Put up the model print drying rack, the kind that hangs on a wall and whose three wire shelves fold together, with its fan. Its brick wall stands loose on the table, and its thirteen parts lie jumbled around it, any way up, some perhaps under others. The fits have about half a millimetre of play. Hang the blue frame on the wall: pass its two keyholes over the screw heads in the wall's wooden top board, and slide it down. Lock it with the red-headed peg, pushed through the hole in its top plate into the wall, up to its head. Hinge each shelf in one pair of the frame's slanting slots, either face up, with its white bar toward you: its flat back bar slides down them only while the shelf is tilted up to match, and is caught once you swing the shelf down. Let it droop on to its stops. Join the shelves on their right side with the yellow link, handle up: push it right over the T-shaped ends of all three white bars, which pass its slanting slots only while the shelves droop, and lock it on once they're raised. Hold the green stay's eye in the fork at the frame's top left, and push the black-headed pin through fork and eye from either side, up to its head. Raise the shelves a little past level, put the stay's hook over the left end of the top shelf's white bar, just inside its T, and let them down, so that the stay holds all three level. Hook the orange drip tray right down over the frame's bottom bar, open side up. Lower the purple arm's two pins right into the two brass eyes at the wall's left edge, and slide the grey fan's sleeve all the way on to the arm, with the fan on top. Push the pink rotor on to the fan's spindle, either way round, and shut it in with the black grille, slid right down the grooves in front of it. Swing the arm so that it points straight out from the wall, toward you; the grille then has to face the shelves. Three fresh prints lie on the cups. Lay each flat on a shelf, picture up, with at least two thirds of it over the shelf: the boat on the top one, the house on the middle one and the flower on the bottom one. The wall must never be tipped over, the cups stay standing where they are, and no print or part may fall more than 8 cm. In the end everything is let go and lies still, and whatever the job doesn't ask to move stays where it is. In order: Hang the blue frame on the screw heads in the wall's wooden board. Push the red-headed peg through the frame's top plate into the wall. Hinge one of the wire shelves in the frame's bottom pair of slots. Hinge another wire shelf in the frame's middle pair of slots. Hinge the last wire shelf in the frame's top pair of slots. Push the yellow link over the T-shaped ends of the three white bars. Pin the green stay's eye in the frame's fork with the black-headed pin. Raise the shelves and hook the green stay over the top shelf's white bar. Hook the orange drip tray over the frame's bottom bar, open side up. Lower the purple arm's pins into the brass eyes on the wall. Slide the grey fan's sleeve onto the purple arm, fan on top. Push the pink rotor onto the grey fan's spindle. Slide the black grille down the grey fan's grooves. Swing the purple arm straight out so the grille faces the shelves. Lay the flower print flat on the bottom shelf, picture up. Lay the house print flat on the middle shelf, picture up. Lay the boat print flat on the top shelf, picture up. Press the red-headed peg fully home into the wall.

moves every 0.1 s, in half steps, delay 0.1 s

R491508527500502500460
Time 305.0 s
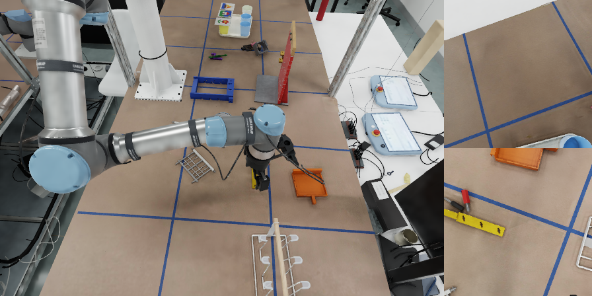C555 R528692345500600503529503404087 L563668689532595496461509408088

R484514556500504500460
R468526608500508500460
R455538650500510500490
R443546690498514500460
R436554715498514500474
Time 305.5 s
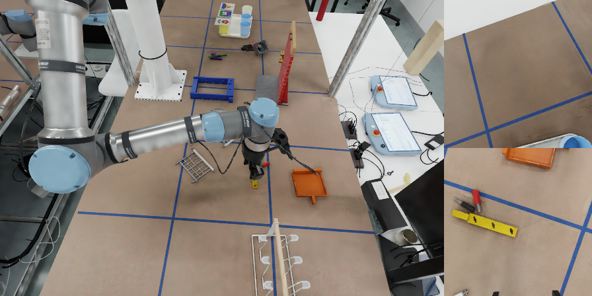C555 R525695356500600503526503404052 L563668689532595496461509408088

R430556731498516500484
R427558740500516500484
R425560744500518500495
R423560746500518500500
R423560746500518500500
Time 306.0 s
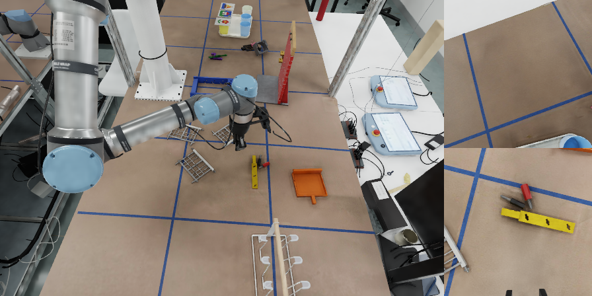C555 R515703390500600502518502402031 L563668689532595496461509408088

R424560748500518500500
R426558750500518498500
R424558750500518498500
R424558750500518498500
R424560748500518500500
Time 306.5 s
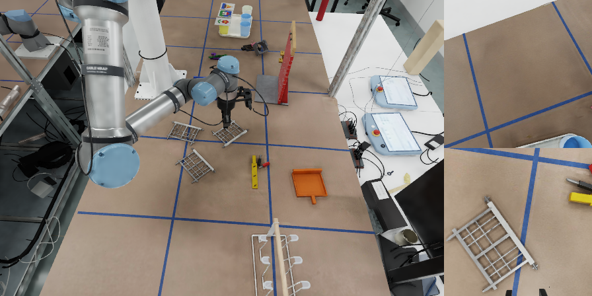C555 R504713427500600501509501400031 L563668689532595496461509408088

R424560748500518500500
R424560748500518500500
R423562746498518500500
R423560746498516500500
R430556729498516500500
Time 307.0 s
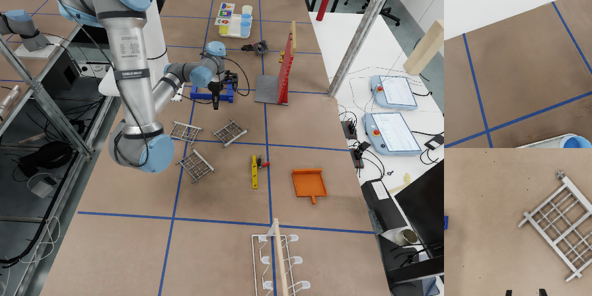C555 R493722464500600501500501400031 L563668689532595496461509408088

R436550711498514500500
R449540669500512500500
R461530631500510500500
R474520586500506500500
R484512550
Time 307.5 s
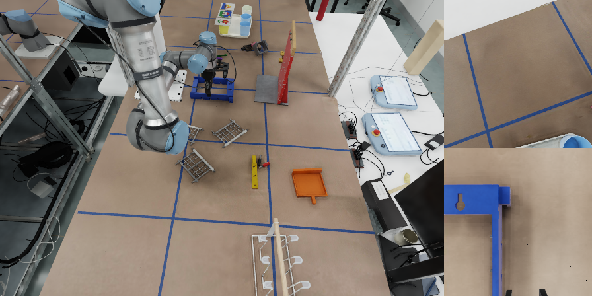C555 R484729493500600500493500400031 L563668689532595496461509408088

R491506527
R495504513
R499502506
hold
hold
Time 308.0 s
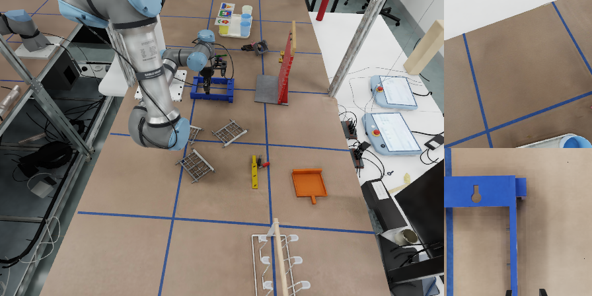C555 R483730498500600500492500400031 L563668689532595496461509408088

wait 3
R505510506
R509520511
R512528517
R514532519502500500500
R512532515
R509530511
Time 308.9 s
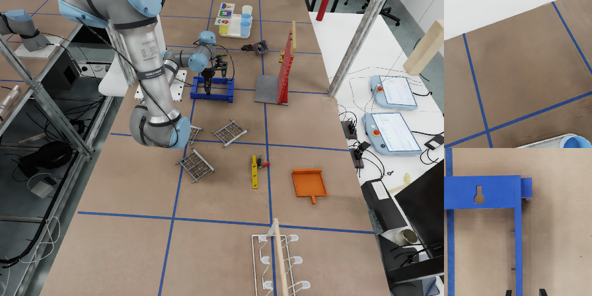C555 R484733499500600500492500400031 L563668689532595496461509408088

R507528507
R505526506
R502526504
R502524502
R500524502
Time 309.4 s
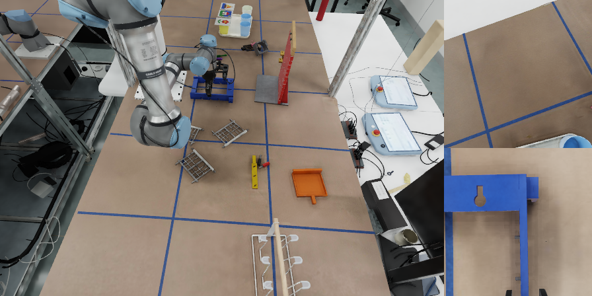C555 R485738500500600501492501400031 L563668689532595496461509408088

R500524500
R500526500
R500526500
R500526500
R500526498
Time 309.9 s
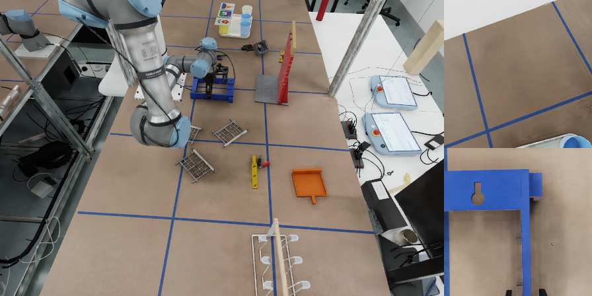C555 R485741501500600501492501400031 L563668689532595496461509408088

R500520498500500500468
R500514498500500500468
R500508498500500500468
R500506498
R500502498500500500482
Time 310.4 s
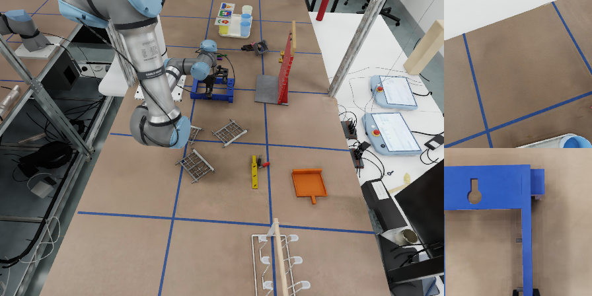C555 R485744501500600501492501400013 L563668689532595496461509408088

R500502498500500500491
R500502496500500500491
R498500496500500502491
R498484496
R498468496
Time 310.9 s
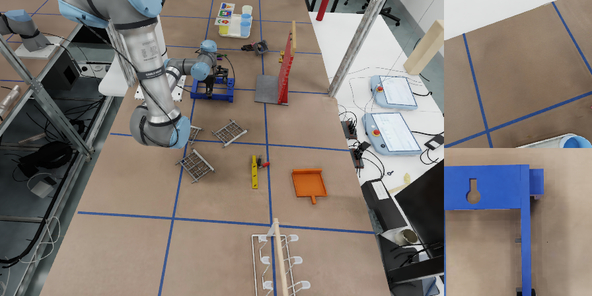C555 R485744501500600501492502400009 L563668689532595496461509408088

R498440496
R502414498
R502424500
R502442502
R502462502
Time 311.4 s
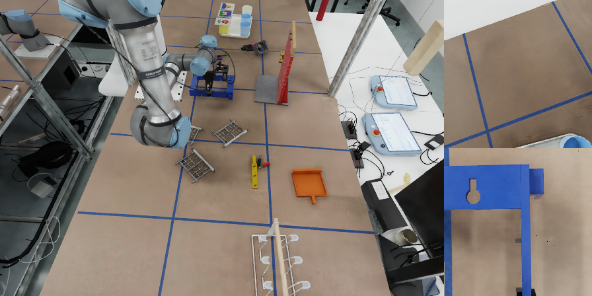C555 R485737500499600501492501400009 L563668689532595496461509408088

R502478502
R502486502
R502494502
hold
R502504502
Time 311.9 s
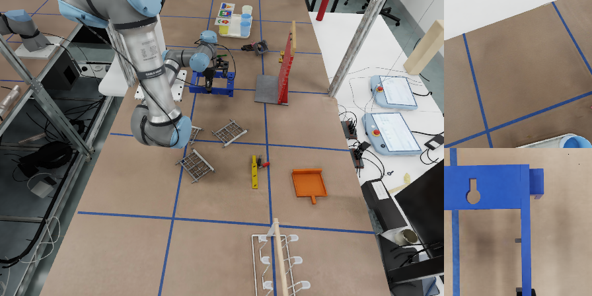C555 R485732500500600501492501400009 L563668689532595496461509408088

R500506500
R500506500
R500508500
R500506498
R500504498
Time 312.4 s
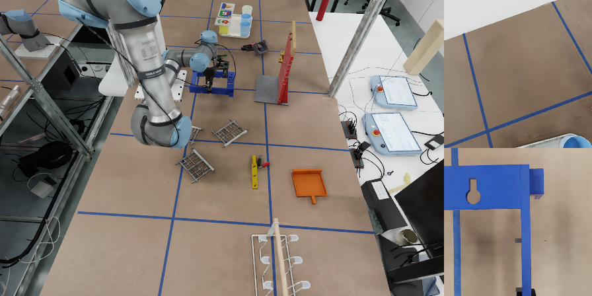C555 R485733501500600502492501400009 L563668689532595496461509408088

hold
hold
hold
hold
R505504507509490491491 L491502473494506499460
R512506515518480480491 L482504448489512495460
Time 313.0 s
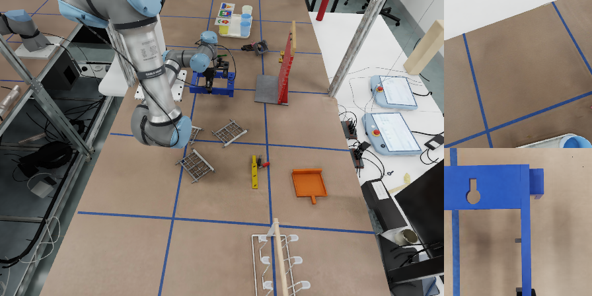C555 R485733500500600501492501400009 L563668689532594496461509408088

R524498530534462466491 L464506397479522492460
R533488541547450452491 L449508357471530489490
R540472548556440443491 L435510318462538486460
R542456552561432437491 L424512293456544485462
R544440553565430434491 L416514276452548483476
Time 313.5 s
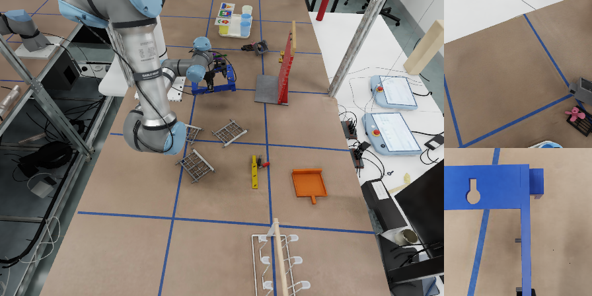C555 R489733505515597521513519403009 L558669673535592481451501413048

R544426553567428432491 L411514267450550484476
R544414551567426432491 L408514263448552484483
R544402551568426430491 L408514263448552484495
R546386549568426430491 L406514263448552484500
R544374547568426430491 L408512263448552484500
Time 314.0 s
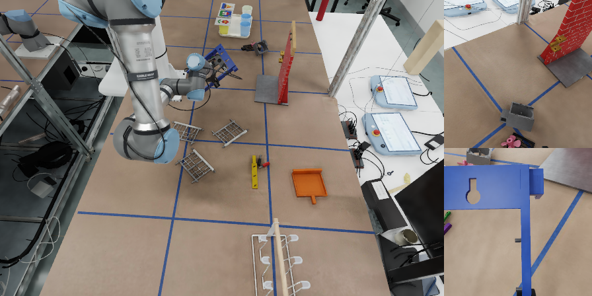C555 R496722514530574560557537427009 L546671638534580450430486430024

R542360548568426430491 L408512263448552484500
R542346548568426430490 L406512263448552484500
R537344544565430432491 L406512263448552482500
R535342538561436437491 L406512263448552482500
R527366529548448448491 L406512263448552482500
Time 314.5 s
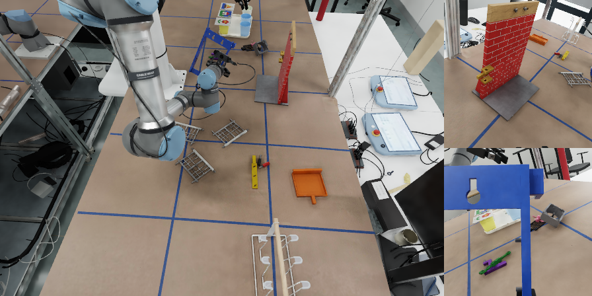C555 R502702522520537591590530468009 L533673603523560423412478457024

R521390522538460459491 L406512263448550484500
R514426513523474473491 L409510265448550484500
R509454507514484484491 L409510267448550484500
R506474503507492491491 L415510288452546485500
R504486504504496496491 L423508305456542485500
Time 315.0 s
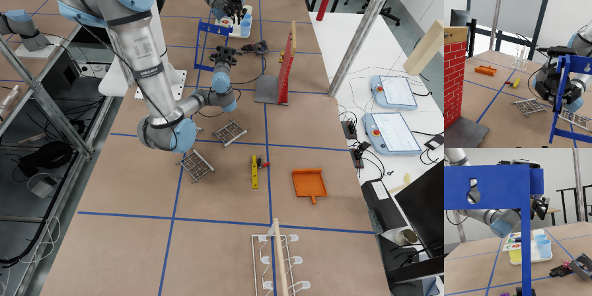C555 R505687525506517598598516491009 L519675567504535407403479488024

R504492502 L438506346466534488500
R502494502 L452504381473526491500
R502496502 L469502423483516494500
L481502454490510497500
L489502475494506499500
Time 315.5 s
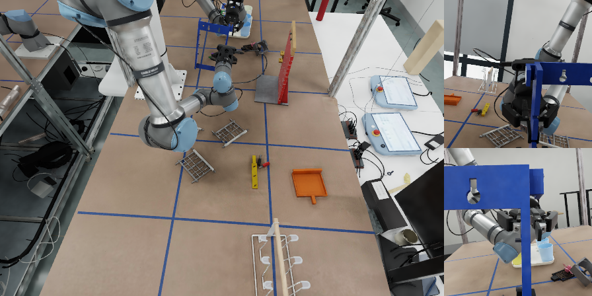C555 R505686525505516599599514492009 L511676545490519402401484507024

L494500487
L497500492
L498500496
hold
hold
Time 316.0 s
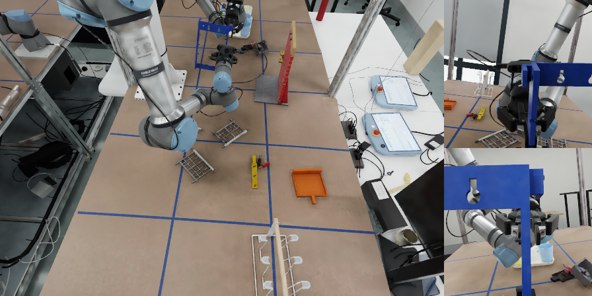C555 R505686525505516599599514492009 L510676543488517402402485510024

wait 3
L500494480
L497490458502500498500
L494486426
L493484402
L490490392
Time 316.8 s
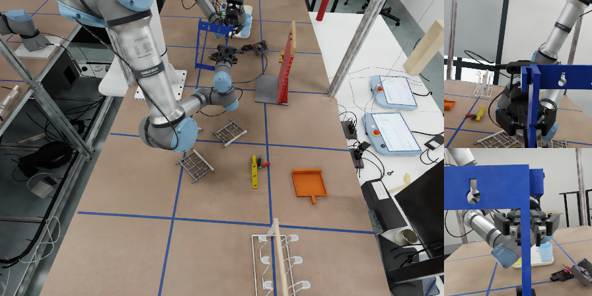C555 R505686525506516599599514492009 L509676539488518402402485510024

L490498392
L492504408
L491508423
L494506448502500498476
L496506466502500498476
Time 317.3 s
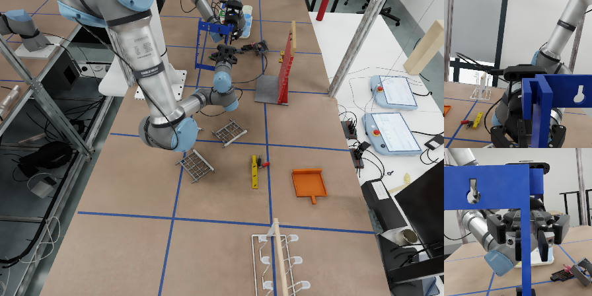C555 R505686525506516599599514492009 L508675524487518402402486510024

L500504482502500498476
L501502492
L504502496500500500487
L506502497500498500491
L506502499500498500491
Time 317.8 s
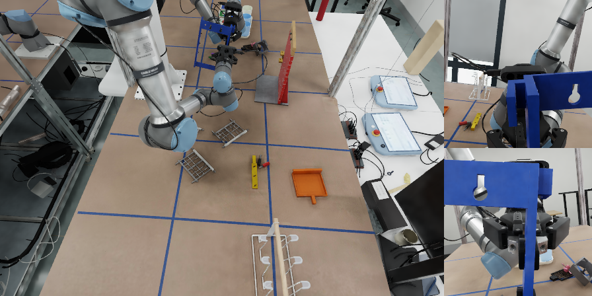C555 R505686525506516599599514492009 L507675521487518403402486511010

L506500501500498500491
L506500501
L506500501
L506500501
L506500501
L506500501
L506500501
L506500501
L506500501
L506500501
L506500501
R498498500500500500514 L506500501
R498498500500500500512 L506500501
R498498500500500500512 L506500501
R498498500500500500512 L506500501
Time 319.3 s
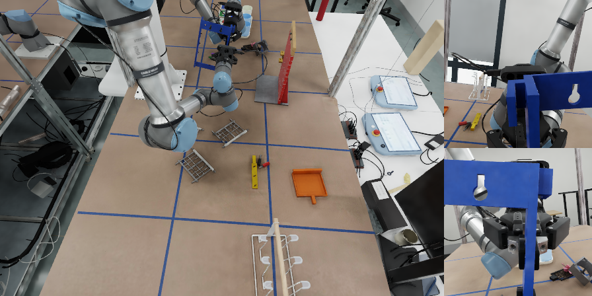C555 R505686525506516599599514492013 L507676521487518403402486510010

R500500500500500500505
hold
hold
hold
hold
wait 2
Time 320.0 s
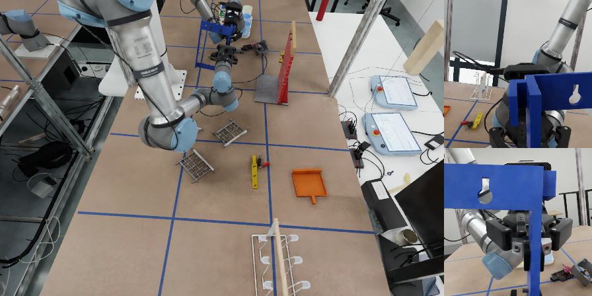C555 R505686525506516599599514492021 L508676521488518402401486510009

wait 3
R497496476
R496490450
R499484403498504500500
R503476365494508501500
R523474328484528500510 L521502506505486506491
R542472304472546501510 L543504509510470513491
R562472290462566500510 L584506517516442520491
